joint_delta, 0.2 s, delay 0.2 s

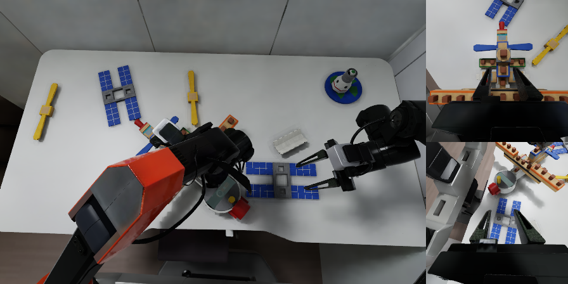R joints -1 124 -85 68 54 -116, 295 -176 153, -25 77 -59, 96 29 -2, 45. L joints -47 137 -104 66 46 -105, 348 138 102, 39 59 -71, 81 -58 -3, 44. Camera 178 23 690, 32 2 -95, 8 -100 0

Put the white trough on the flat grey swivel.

R483468563487494480499 L424405640200532800522
